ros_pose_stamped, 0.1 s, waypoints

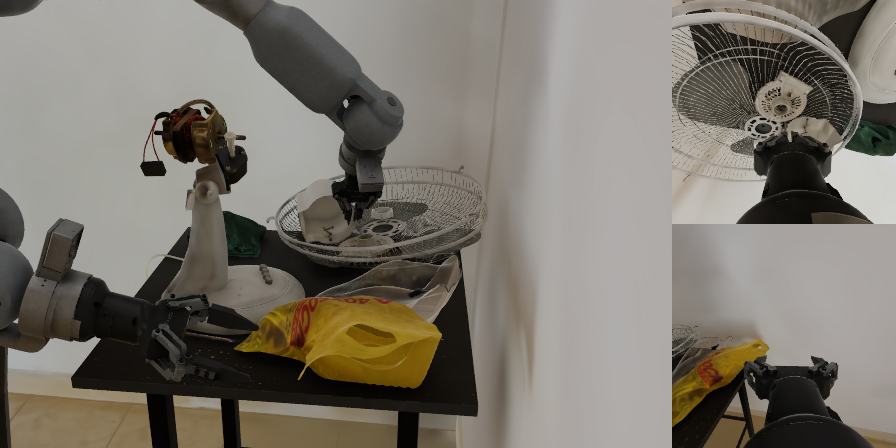R 536 -222 181, 95 13 -28, 14 -99 1, 102. L 565 434 74, -16 52 -84, -96 -29 0, 9. Camera 724 -907 618, -13 92 -38, 99 14 0
right_pose: {position: {x: 0.5364, y: -0.2223, z: 0.1812}, orientation: {x: -0.799, y: -0.059, z: -0.598, w: 0.038}}
right_gripper: {position: 0.1018}
left_pose: {position: {x: 0.5648, y: 0.4339, z: 0.0736}, orientation: {x: -0.769, y: 0.573, z: 0.227, w: 0.169}}
left_gripper: {position: 0.0091}

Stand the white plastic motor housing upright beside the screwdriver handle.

left_pose: {position: {x: 0.5648, y: 0.4339, z: 0.1236}, orientation: {x: -0.795, y: 0.591, z: 0.113, w: 0.074}}
left_gripper: {position: 0.0000}
